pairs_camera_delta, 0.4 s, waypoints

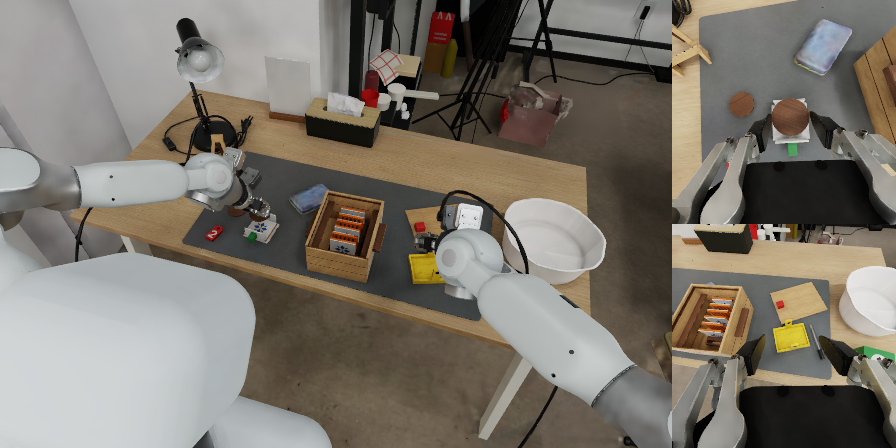R 228 41 991, 10 -1 99, 99 13 -10, 75. L -206 -29 1211, 17 25 95, 93 29 -25, 53. Camera 968, 0 -66 -75

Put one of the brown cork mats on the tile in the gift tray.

R: position x=+0 y=+0 z=+0 rotation rx=+0.0 ry=+0.0 rz=-0.1 grip=+1 | L: position x=+1 y=+9 z=+7 rotation rx=+0.2 ry=+0.0 rz=-0.2 grip=-41
